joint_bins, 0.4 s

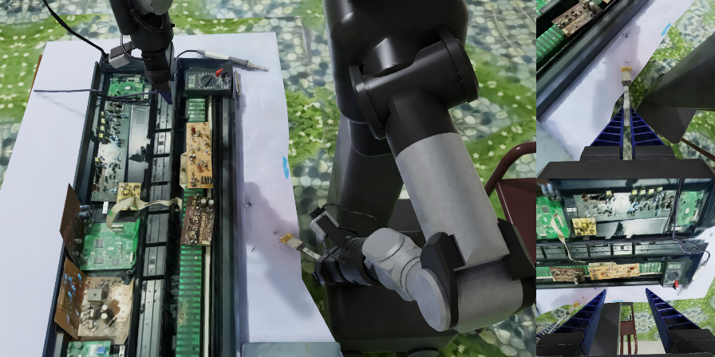R joints -72 -48 60 -87 -78 89 -36, 395 -165 244, 0 -1 -100, -1 -100 1, 72. L joints 18 75 -63 -120 -59 17 11, 74 208 87, 37 -49 -79, -79 -61 0, 12. Camera 219 749 1183, -3 -57 -82, -100 6 0

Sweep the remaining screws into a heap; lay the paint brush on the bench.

128 128 129 128 127 127 128 178 129 122 128 132 128 129 130 0
